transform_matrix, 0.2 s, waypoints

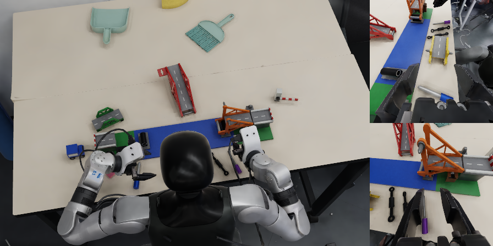R 257 -177 70, 78 22 -59, 23 -97 -6, 28. L 210 94 72, 14 -83 -54, -99 -16 0, 68. Camera -355 48 1332, 48 -5 -87, -10 -100 0
right matrix: 0.581 0.235 0.779 0.257 0.091 -0.970 0.225 -0.177 0.809 -0.059 -0.585 0.070; gripper: 0.028
left matrix: 0.085 -0.987 0.137 0.210 -0.533 -0.161 -0.831 0.094 0.842 -0.003 -0.540 0.072; gripper: 0.068

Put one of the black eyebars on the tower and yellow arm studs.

right matrix: 0.644 0.385 0.661 0.226 0.246 -0.923 0.297 -0.124 0.724 -0.028 -0.689 0.051
left matrix: 0.039 -0.999 0.035 0.207 -0.580 -0.052 -0.813 0.088 0.814 0.011 -0.581 0.046
